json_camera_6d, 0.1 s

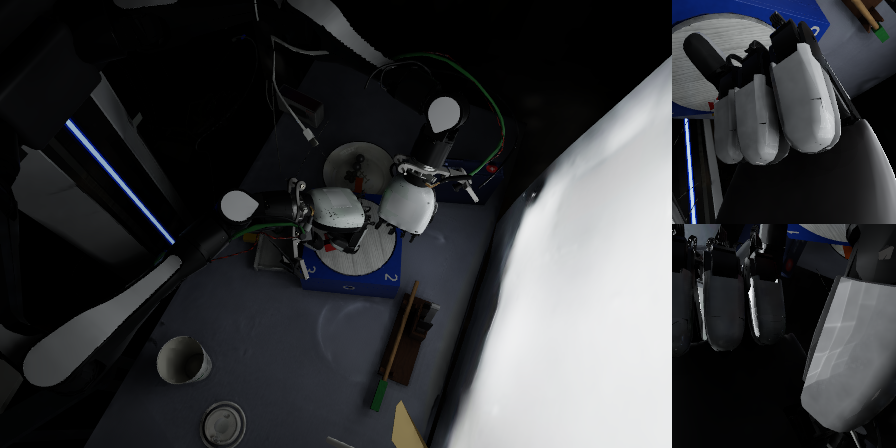R 1 28 844, 1 10 100, -97 26 -2, 50, tips 42 110 73, 47 34 79, 26 77 10, 41 75 -2, 54 74 -18. L 137 -45 891, -30 -17 94, -38 92 5, 23, tips 40 -95 74, 40 -45 77, 23 -72 14, 36 -75 1, 53 -72 -12. Camera 948, 0 -41 -91
{"right": {"position": [0.001, 0.028, 0.844], "rotation": [0.261, 0.960, -0.097, -0.965, 0.261, -0.019], "gripper": 0.050, "thumb": [0.042, 0.110, 0.073], "index": [0.047, 0.034, 0.079], "middle": [0.026, 0.077, 0.010], "ring": [0.041, 0.075, -0.002], "little": [0.054, 0.074, -0.018]}, "left": {"position": [0.137, -0.045, 0.891], "rotation": [0.876, 0.339, 0.343, -0.377, 0.925, 0.048], "gripper": 0.023, "thumb": [0.040, -0.095, 0.074], "index": [0.040, -0.045, 0.077], "middle": [0.023, -0.072, 0.014], "ring": [0.036, -0.075, 0.001], "little": [0.053, -0.072, -0.012]}}

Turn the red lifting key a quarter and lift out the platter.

{"right": {"position": [0.004, 0.020, 0.841], "rotation": [0.369, 0.909, -0.194, -0.929, 0.360, -0.083], "gripper": 0.000, "thumb": [0.042, 0.110, 0.073], "index": [0.047, 0.034, 0.079], "middle": [0.026, 0.077, 0.010], "ring": [0.041, 0.075, -0.002], "little": [0.054, 0.074, -0.018]}, "left": {"position": [0.137, -0.045, 0.891], "rotation": [0.876, 0.339, 0.343, -0.377, 0.925, 0.048], "gripper": 0.019, "thumb": [0.040, -0.095, 0.074], "index": [0.040, -0.045, 0.077], "middle": [0.023, -0.072, 0.014], "ring": [0.036, -0.075, 0.001], "little": [0.053, -0.072, -0.012]}}
